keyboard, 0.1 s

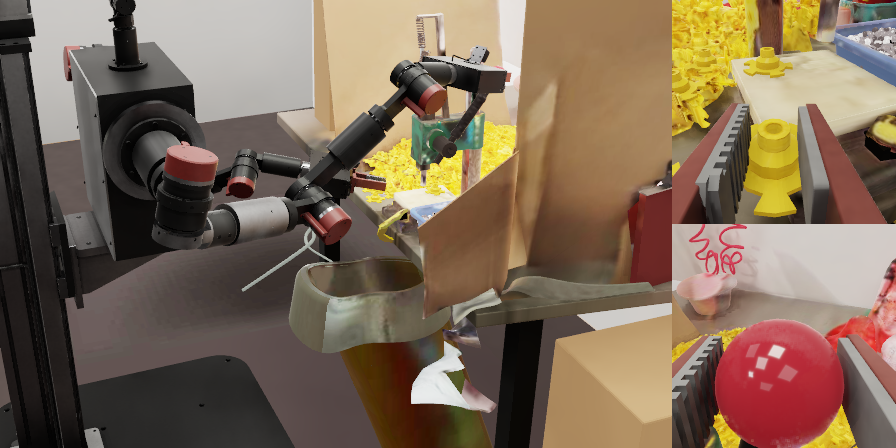R 322 544 1809, 69 21 69, 71 0 -70, 38. L 95 806 1865, 98 19 0, 0 -1 -100, 18. Base. Camera 876, 0 44 90, 100 0 0

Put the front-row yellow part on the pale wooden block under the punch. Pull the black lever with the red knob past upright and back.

R> x8 L> d5 s4 x8
